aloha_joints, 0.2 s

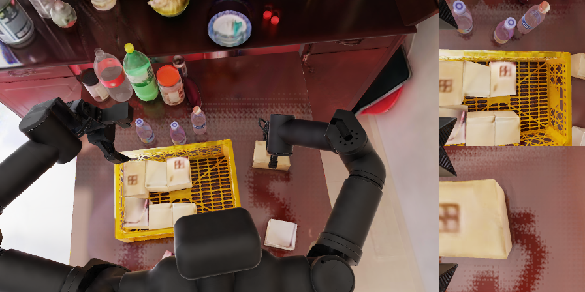R joints 85 -146 -53 -89 128 -46 -29, 457 -244 55, 0 0 -100, -98 18 0, 102. L joints 60 113 67 -114 39 39 -67, 433 238 332, 0 -34 -94, -100 0 0, 103. Camera 17 -20 1313, 37 -2 -93, -9 -100 -2
[1.041, 1.965, 1.164, -1.990, 0.675, 0.686, -1.164, 1.00, 1.479, -2.547, -0.916, -1.545, 2.228, -0.804, -0.501, 0.99]

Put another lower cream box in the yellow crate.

[1.041, 1.965, 1.164, -1.990, 0.675, 0.686, -1.164, 1.00, 1.493, -2.553, -0.918, -1.531, 2.231, -0.795, -0.495, 1.00]
